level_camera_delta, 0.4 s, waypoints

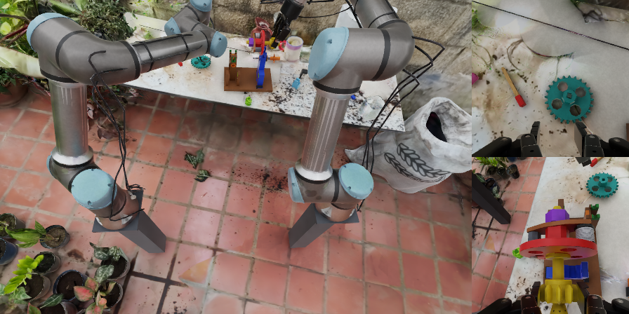R 172 717 962, -37 91 -18, -5 17 98, 45. L -161 806 1009, -18 93 32, 98 14 14, 44. Camera 944, 2 87 50, 100 -2 0

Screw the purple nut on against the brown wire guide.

R498524516501502498460 L406544553519434500500
